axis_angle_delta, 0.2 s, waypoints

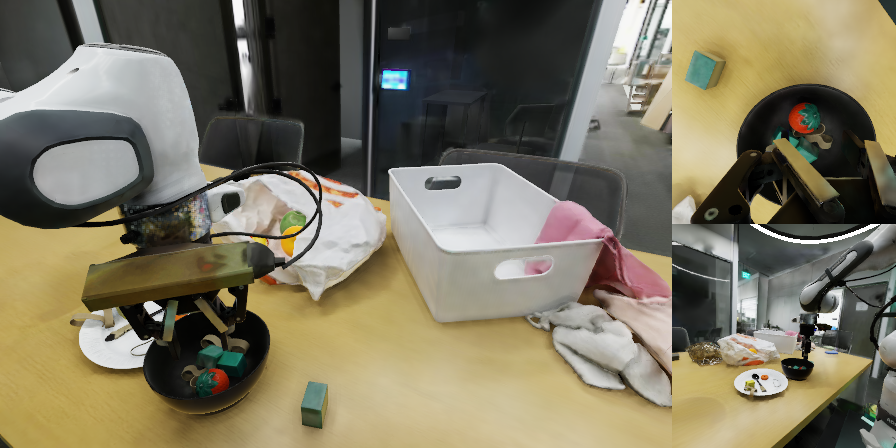R 364 -36 104, -1 1 -100, -60 80 1, 56. Camera 114 -328 457, 82 33 -47, 36 -93 -2

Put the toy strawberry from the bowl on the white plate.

position: 0.3 -0.2 -0.2; rotation: -0.08 -0.77 0.63 1.7; gripper: 5.6
